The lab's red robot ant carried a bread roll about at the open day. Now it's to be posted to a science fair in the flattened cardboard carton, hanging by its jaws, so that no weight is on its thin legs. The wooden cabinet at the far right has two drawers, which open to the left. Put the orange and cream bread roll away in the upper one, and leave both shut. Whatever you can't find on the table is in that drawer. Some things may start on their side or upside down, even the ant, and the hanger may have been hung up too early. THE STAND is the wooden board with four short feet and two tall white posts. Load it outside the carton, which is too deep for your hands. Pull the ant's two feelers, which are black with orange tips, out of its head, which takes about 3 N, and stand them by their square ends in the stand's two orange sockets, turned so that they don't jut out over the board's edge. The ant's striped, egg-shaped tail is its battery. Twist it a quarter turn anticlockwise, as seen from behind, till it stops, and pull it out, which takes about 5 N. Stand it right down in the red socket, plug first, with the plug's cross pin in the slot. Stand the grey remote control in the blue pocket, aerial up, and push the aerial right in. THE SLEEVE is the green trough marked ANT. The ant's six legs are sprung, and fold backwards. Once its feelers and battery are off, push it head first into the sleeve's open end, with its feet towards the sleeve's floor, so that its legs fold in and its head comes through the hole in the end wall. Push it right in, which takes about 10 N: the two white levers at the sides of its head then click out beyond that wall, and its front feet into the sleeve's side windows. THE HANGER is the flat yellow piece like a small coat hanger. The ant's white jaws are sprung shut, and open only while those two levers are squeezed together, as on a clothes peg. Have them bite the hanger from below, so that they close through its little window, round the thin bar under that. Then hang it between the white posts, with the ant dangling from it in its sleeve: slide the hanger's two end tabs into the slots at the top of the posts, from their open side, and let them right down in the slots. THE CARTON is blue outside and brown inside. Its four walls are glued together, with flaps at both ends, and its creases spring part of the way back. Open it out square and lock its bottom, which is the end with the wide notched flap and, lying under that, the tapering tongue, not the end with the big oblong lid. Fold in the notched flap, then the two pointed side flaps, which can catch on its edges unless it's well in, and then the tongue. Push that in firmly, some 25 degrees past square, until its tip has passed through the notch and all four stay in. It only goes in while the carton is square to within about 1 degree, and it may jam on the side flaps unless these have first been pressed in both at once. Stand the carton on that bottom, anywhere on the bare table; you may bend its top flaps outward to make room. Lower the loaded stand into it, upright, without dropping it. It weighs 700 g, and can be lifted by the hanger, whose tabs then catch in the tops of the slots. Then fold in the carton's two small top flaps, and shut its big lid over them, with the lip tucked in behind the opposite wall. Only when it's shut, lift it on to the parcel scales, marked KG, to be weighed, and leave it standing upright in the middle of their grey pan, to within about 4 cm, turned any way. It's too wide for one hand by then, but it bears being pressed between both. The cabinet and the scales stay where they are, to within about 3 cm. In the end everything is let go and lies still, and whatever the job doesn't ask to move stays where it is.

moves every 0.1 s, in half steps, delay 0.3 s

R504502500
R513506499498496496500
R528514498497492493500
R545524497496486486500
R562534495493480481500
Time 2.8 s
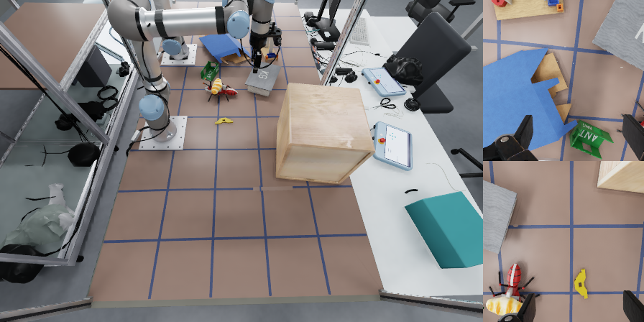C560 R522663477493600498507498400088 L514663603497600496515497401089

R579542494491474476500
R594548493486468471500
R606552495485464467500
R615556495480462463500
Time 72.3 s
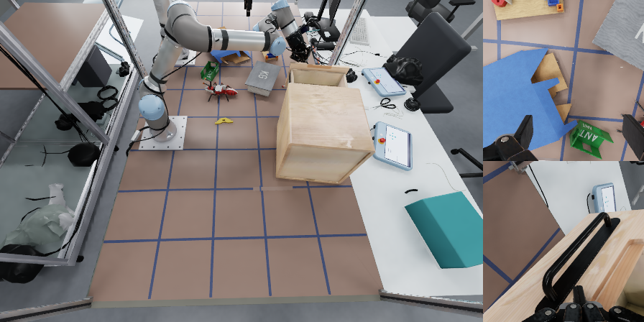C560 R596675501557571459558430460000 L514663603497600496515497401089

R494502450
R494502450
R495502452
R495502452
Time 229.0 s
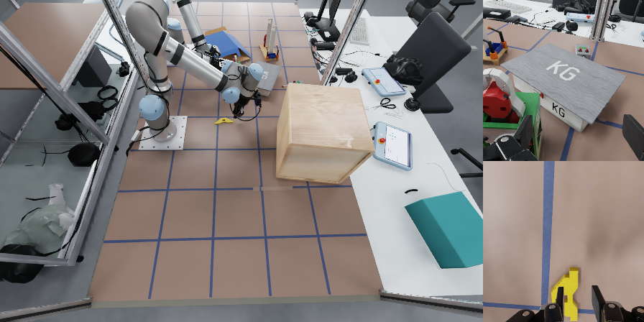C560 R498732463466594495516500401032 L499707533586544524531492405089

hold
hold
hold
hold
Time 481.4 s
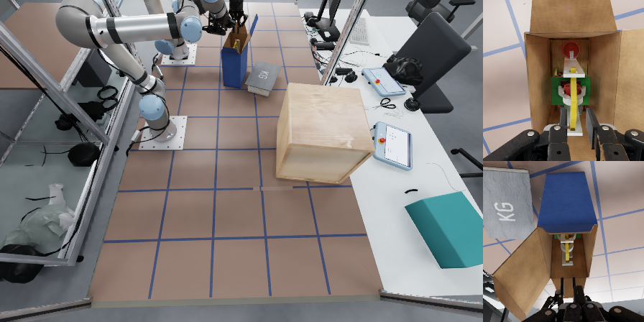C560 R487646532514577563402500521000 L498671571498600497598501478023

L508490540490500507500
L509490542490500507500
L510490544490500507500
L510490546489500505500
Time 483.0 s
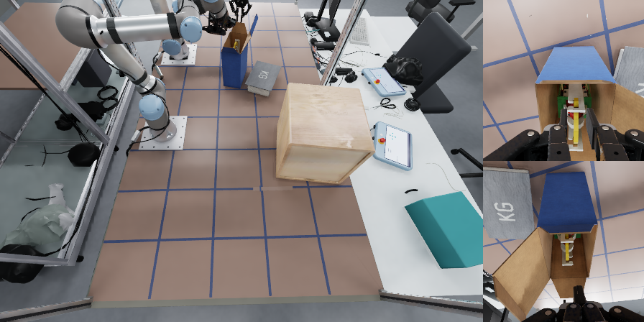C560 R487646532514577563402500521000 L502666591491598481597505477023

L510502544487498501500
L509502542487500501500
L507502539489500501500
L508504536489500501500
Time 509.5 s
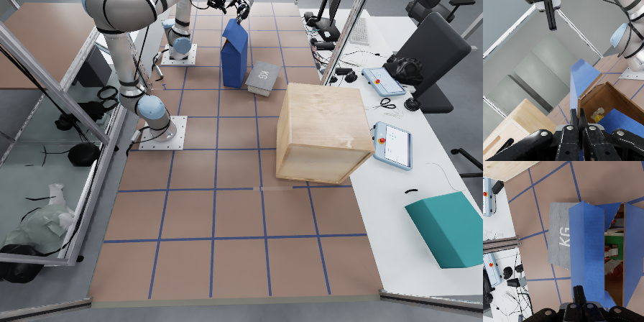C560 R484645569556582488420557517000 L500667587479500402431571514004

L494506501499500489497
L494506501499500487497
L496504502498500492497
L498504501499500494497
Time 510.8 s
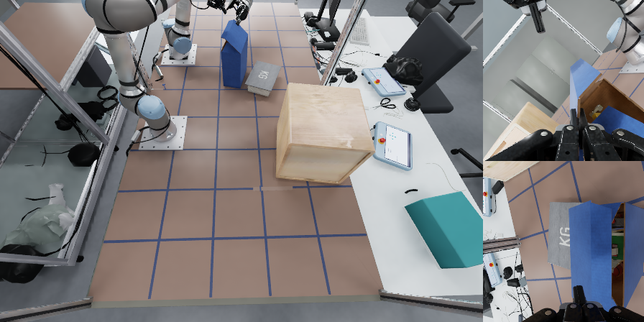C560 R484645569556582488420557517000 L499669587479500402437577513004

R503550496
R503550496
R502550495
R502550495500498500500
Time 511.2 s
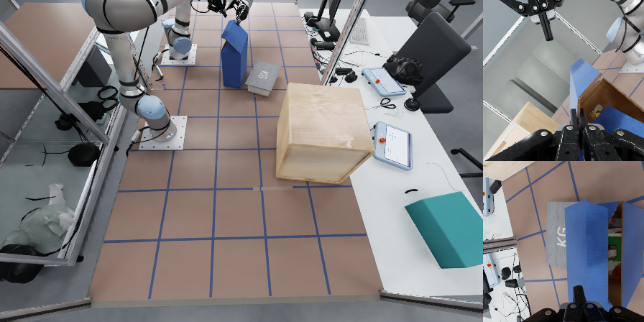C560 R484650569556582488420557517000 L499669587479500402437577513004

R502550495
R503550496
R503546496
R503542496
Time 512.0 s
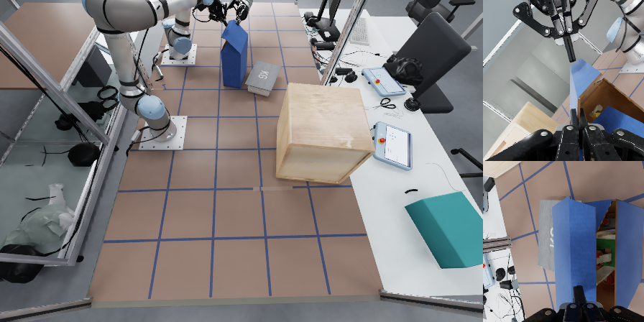C560 R485661569556582488420557517000 L499669587479500402437576513004

R486546502 L490512502495500480497
R484546503 L490512502495500480497
R486536502 L492510502498500486497
R487534501 L492510502498500486497
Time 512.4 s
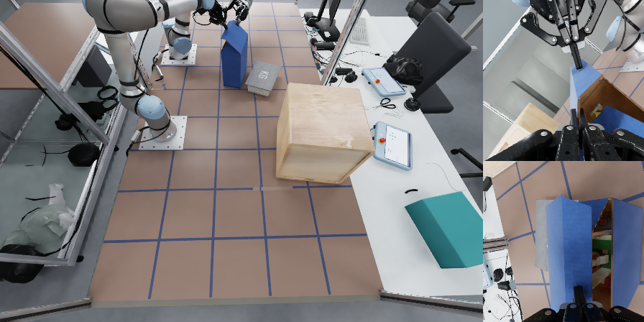C560 R485665569556582489420558517000 L498669587479500402440579512004

R489532501 L492510502498500486497
R489534501 L493510503498500486497
R491534500 L495508503498502486497
R494532501 L495510503498502486497
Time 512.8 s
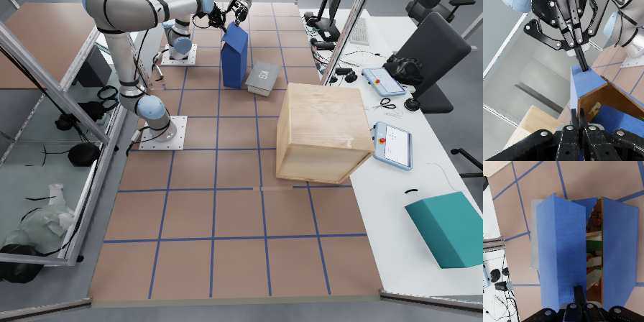C560 R483670569556582489420558517000 L497671588480500402445583511004

R496530500 L495510503497502484497
R500528500 L492510502497500484497
R500524500 L494510501496500486497
R502522499 L494510501497500488497
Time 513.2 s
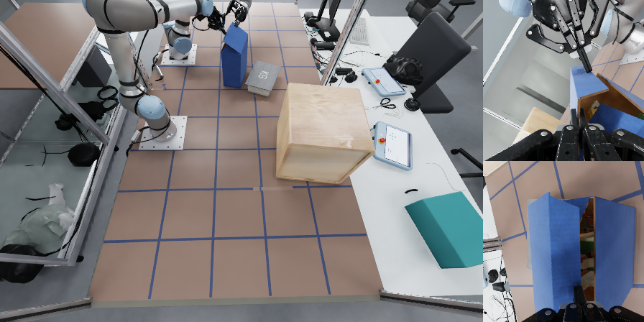C560 R482673569556582489420557517000 L497672588479500402450586511004

R502520499 L494510501497500488497
R502520499 L495510503497500488497
R503518496 L495510503497500488497
R503518496 L495510503498500490497
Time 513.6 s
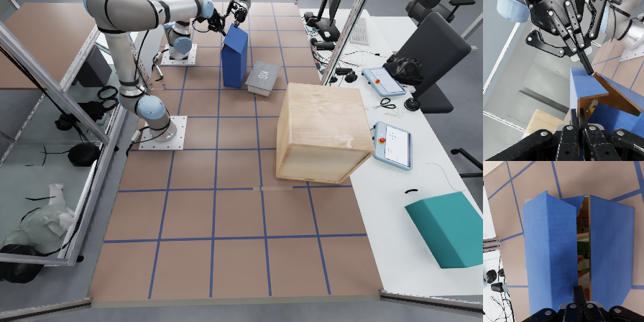C560 R482675569556582489420557517000 L496673588479500402456589509004

R503516496 L496508502498500492497
R503514496 L496508502498502492497
R503514496 L496506502498502492497
R502514499 L496506502498502492497
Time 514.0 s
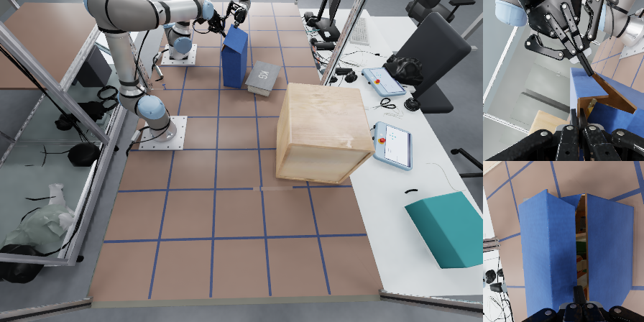C560 R482677569556582489420557517000 L496674588480500402460591508004

R502514499 L496508502498500492497
R502514499 L496508502498500492497
R501512497 L496508502498500492497
R501510497 L496506502499500494497
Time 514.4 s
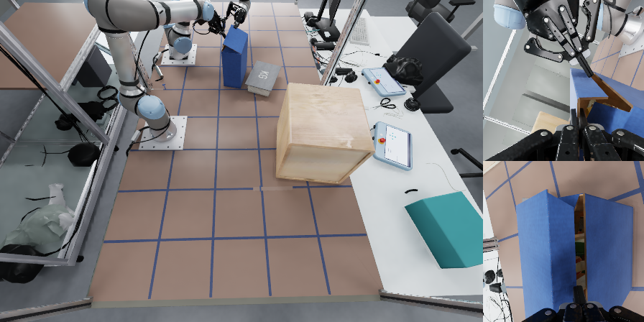C560 R482678569556582489420557517000 L495674588479500402463593508004

R501510497 L498506501499500494497
R501510497 L498506501499500494497
R502512499 L496506502498500492497
R504512498 L496506502498500492497
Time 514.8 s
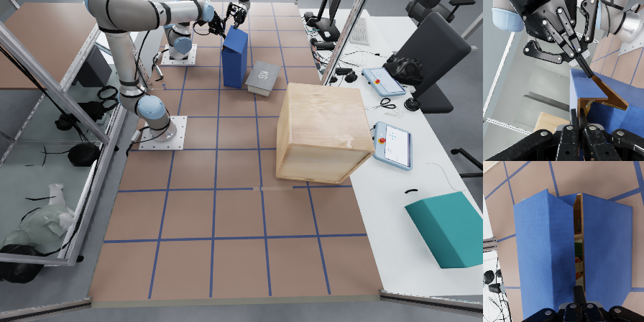C560 R482679569556582489420557517000 L495675588480500402466594507004

R504512498 L496506502498500492497
R504510498 L498504501497502495497
R502508499
R501506497
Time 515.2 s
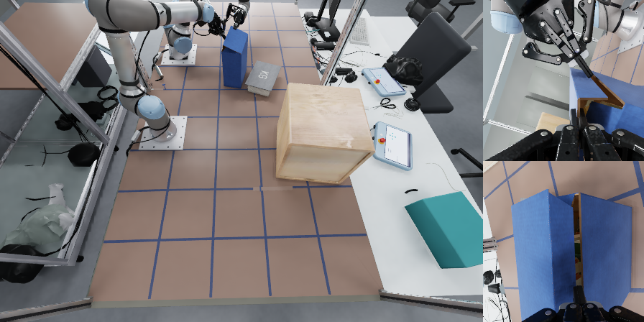C560 R482680569556582489420557517000 L495676588480500402469595507004

R501504497
R501504497
hold
hold
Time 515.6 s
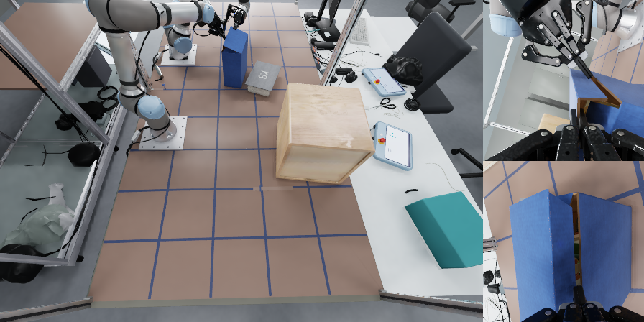C560 R482681569556582489420557517000 L495676588479500402471595506004

hold
hold
hold
hold
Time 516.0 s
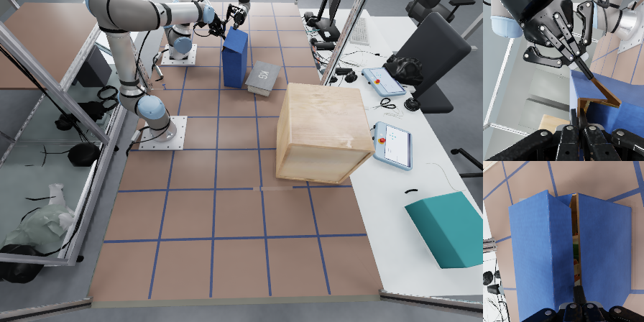C560 R482681569556582488420557517000 L495676588479499402471595506004

R500500500 L498502501501498497497
R500502500 L498504501500498496497
R500504500 L497506499499498494497
R500504500 L497506499498500492497
R501506502 L497508499498500492497
R501506502 L498506501498500492497
R501506502 L498508501498500492497
R501506502 L498508501498500490497
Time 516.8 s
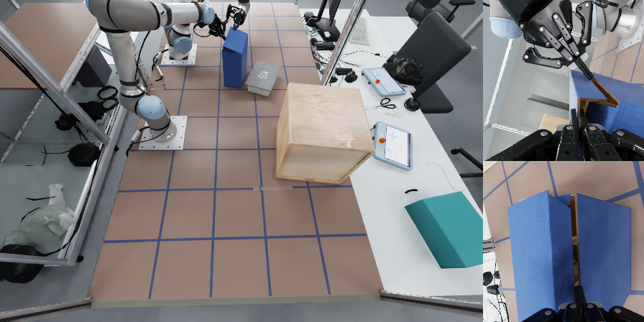C560 R482682569556582488420557516000 L494677588479500402472596506004

R500504500 L498508501498500492497
L498508501498500492497
L498508501498500492497
L498506501499500494497
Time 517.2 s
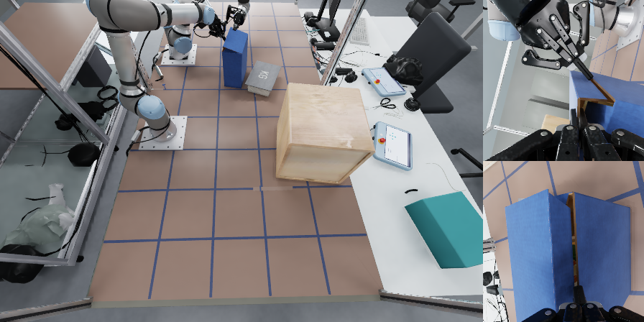C560 R482683569556582488420557516000 L494677588479500402476597505004

L498506501
L500504500
hold
hold
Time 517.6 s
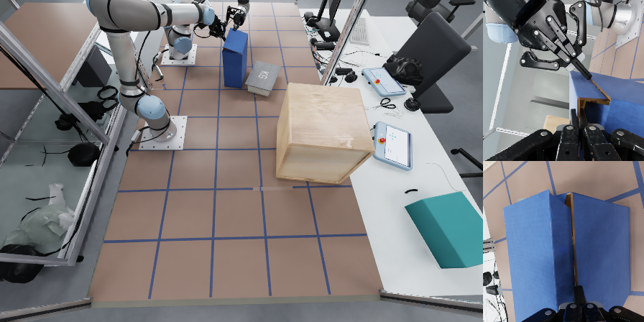C560 R482683569556582488420557516000 L494678588479500402479598505004

hold
R495490503
R488480503
R482470504
R482472504
R492468502500498500500
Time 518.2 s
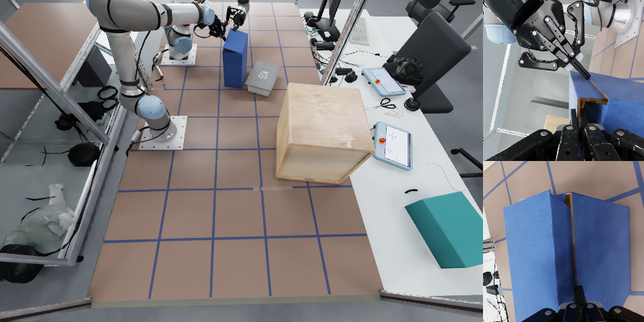C560 R482683569556582488420557517000 L494678588479500402480598504004

R503466501500496500500
R511462499
R521466497500494500500
R531470494
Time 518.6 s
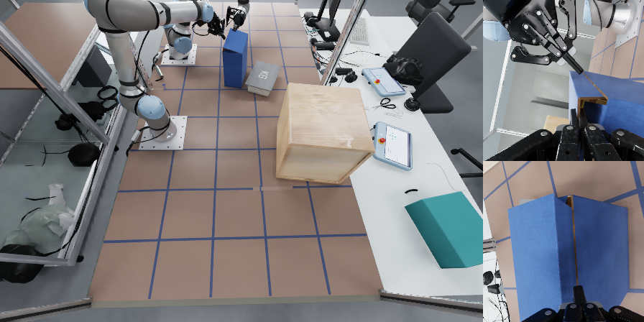C560 R481679569556582488420557516000 L494679588479500402480598504004

R534476493500494500500
R539488493
R541498494
R538506496
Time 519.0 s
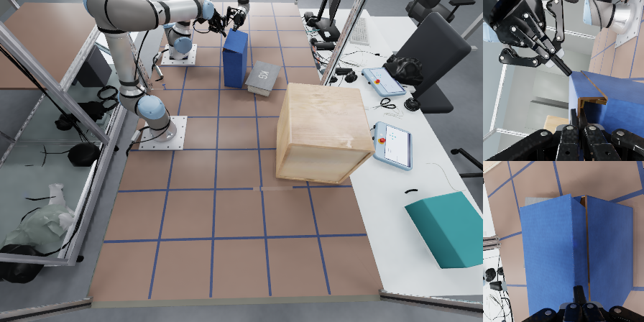C560 R483676569556582489419557515000 L494679588479500402480598504004

R527512496
R517518499
R509516500
R504514500
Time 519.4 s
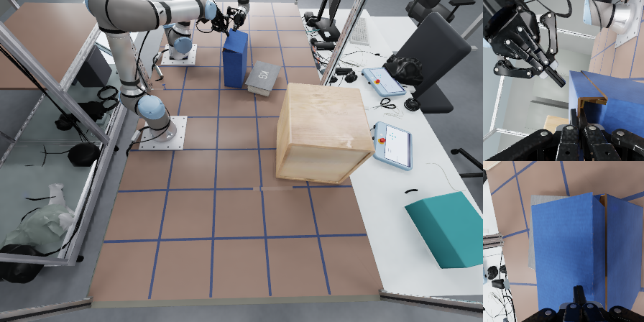C560 R488674568557582490419558514000 L494679588479500402480598504004

R503510501 L500498500500500500514
R500508500 L500496500500500500505
R500506500 L500496500500500500505
R498506501 L498496501499500498505
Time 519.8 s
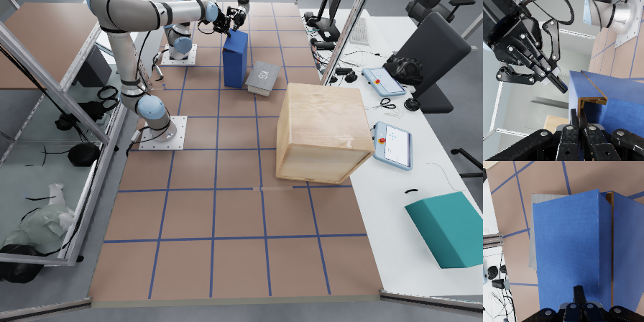C560 R489676568557582491419558514000 L494679588479500402480598504004

R500500500 L500500500500500500495
R500500500
hold
hold
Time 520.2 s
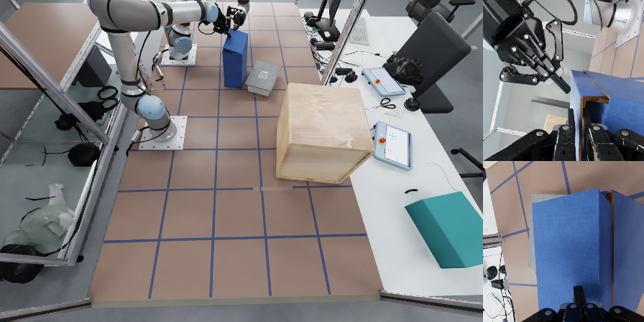C560 R489676568557582490419557514000 L494678588480500402479598504009

hold
R500496500 L501500506
R500494500 L503498512
R500494500 L505498520
R500494500 L506496526
R500496500 L505496529
R500496500 L506498531
L505498524
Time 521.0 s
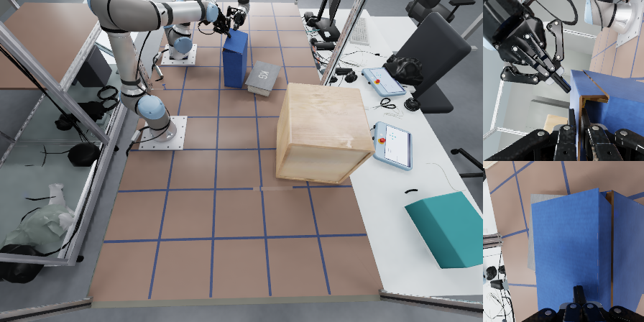C560 R489676568556582490419557513000 L495678589480500402479598504009

L505498524
L504498522
L504498522
L503498521
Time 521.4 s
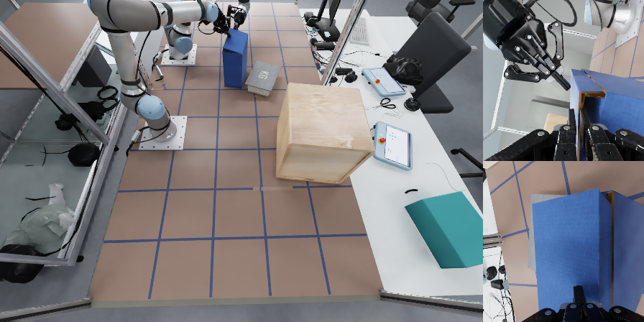C560 R489676568557582490419557513000 L495678592480500402479598504009

L505498520
L504498518
L503500516
L503500516
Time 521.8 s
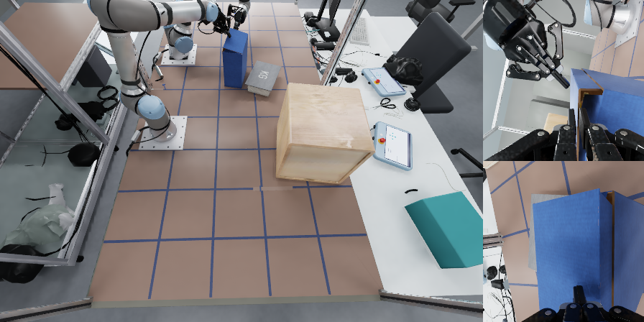C560 R489676568557582490419557513000 L496678595480500402479598504009

L502500514
L501498513
L501498513
L502498510
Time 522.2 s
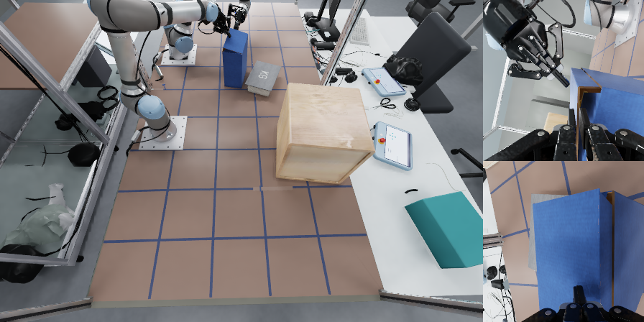C560 R489676568557582490419557513000 L496678597480500402479598504009

L502498510
L502498510
L502498510
L502498510
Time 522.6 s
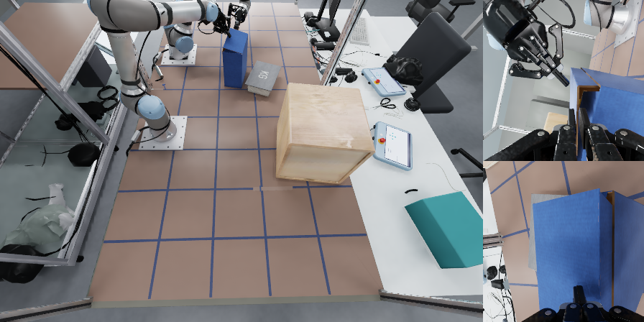C560 R489676568557582490419557513000 L496678598480500402479598504009

L502498510
L501500511
L501500511
L501500511
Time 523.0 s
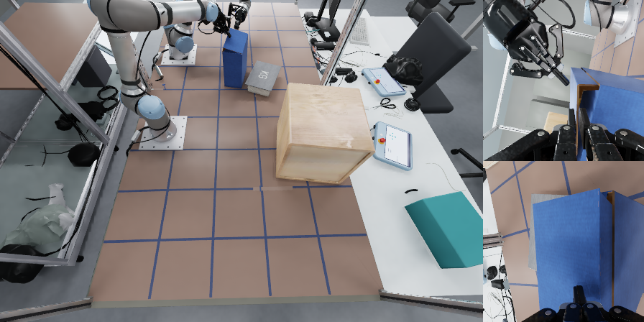C560 R489676568557582490419557514000 L497678599480500402479598504009

L502498508
L501498506
L502498504
hold
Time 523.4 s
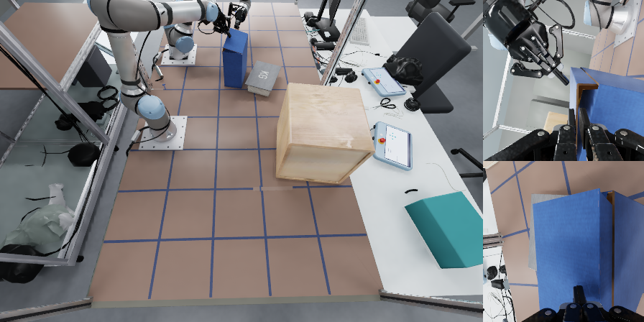C560 R489676568557582490419557514000 L497678600480500402479598504009

hold
R498508501
R496514500
R494522501
R494526501
R494526501
R494526501
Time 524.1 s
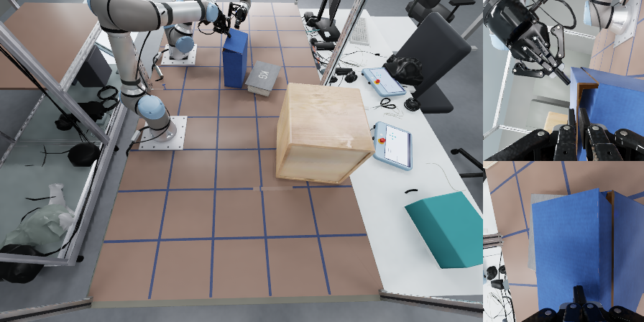C560 R489677568557582490419557514000 L497678600480500402479598504009

R494524501
R494524501
R496518500
R496512502
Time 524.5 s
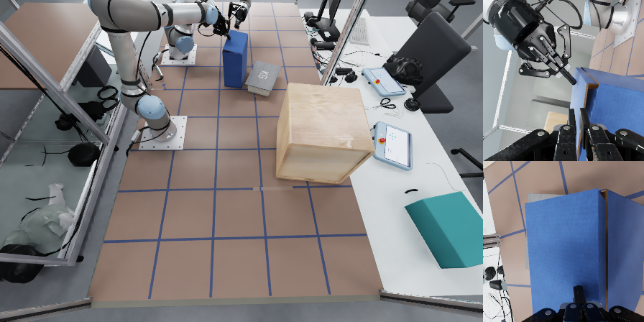C560 R489679568557582490419557514000 L497678600480500402479598504009

R498496501
R498480501
R498468501
R498456501
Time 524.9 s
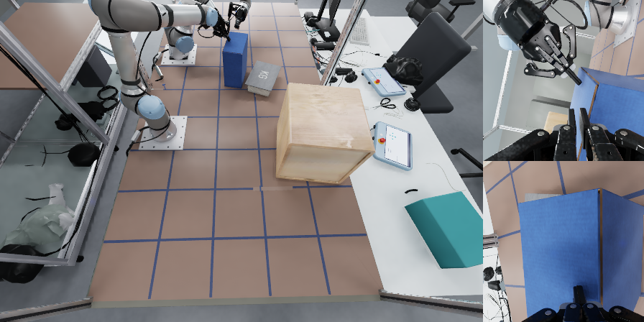C560 R488681568557582490419557514000 L497678600480500402479598504009

R498448501
R500446500
R500458500
R500470500
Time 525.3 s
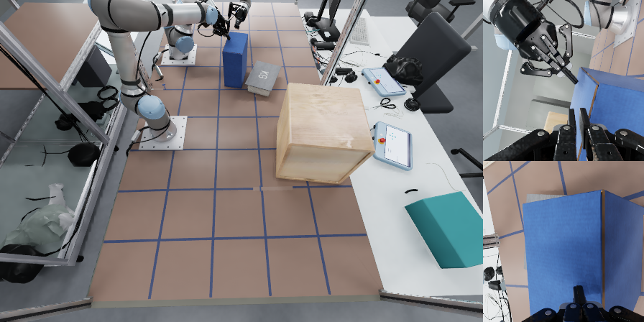C560 R488679568556582490419557513000 L497678600480500402479598504009

R500480500
R498488501
R498492501
hold
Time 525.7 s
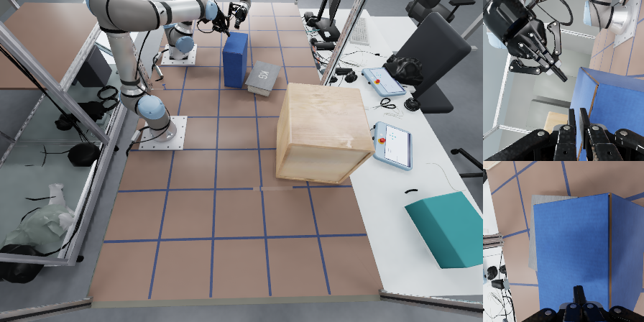C560 R488674568556582490419557513000 L497678600480500402479598504009

hold
hold
hold
hold
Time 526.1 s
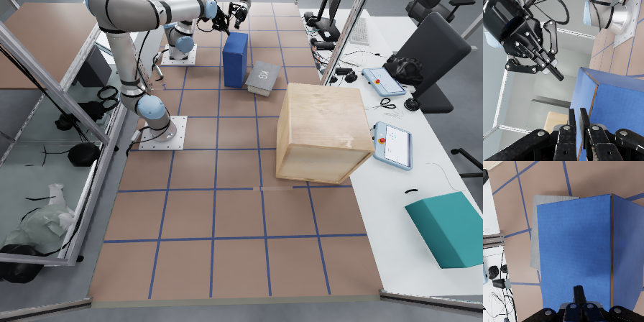C560 R488673568557582490419557513000 L497678600480500402479598504009

hold
hold
R502504499
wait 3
L495504498505504487500
L489512496517516457500
L487522495531534415500
L492530502545554375500
L508528512554568351500
L523520520556572350500
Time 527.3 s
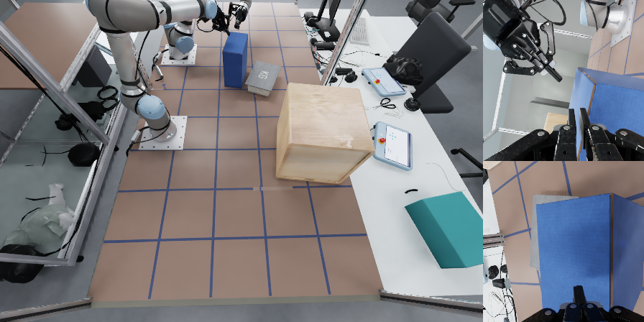C560 R488673568557582490419557513000 L496679600478503403486599507009

L531510523548564376500
L527502520534546413500
L520498515522528448500
L512498507511516473500
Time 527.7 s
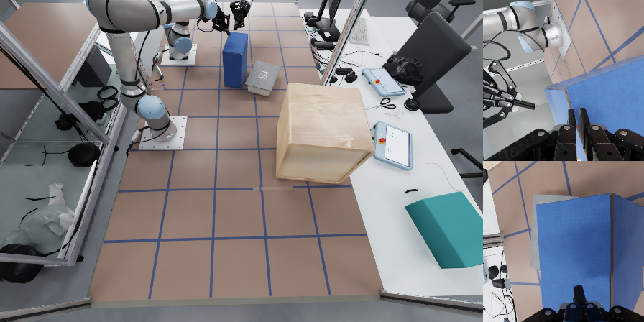C560 R488673568557582490419557513000 L496682601467539414543587523009

L506498504505508487500
L504498503504504494500
hold
hold
